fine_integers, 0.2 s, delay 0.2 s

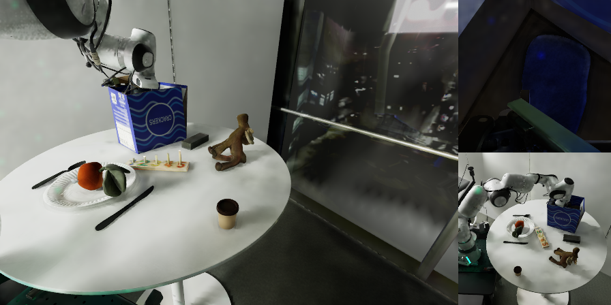R 667 343 81, -6 18 -98, 96 28 0, 73. Camera 34 -317 374, 83 33 -44, 39 -92 4
66685,34324,8057,-17877,-23824,-1688,7250

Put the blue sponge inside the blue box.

66129,34006,7856,-17816,-23874,-1571,7213
